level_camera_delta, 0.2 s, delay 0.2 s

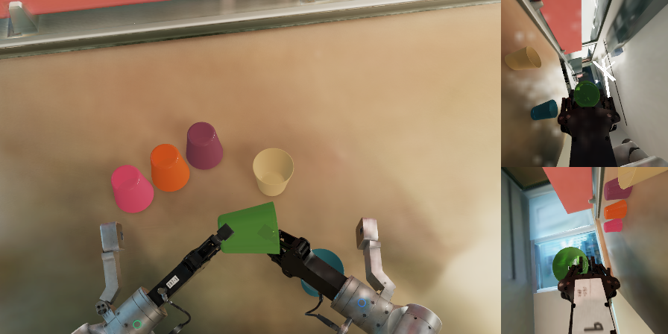R 26 772 255, -80 0 60, -11 98 -15, 19. L -41 739 246, 73 -15 67, 2 -97 -24, 58. Camera 974, 0 90 44, 100 0 0

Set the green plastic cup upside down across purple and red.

R511500502500500500503 L494500502500500500484
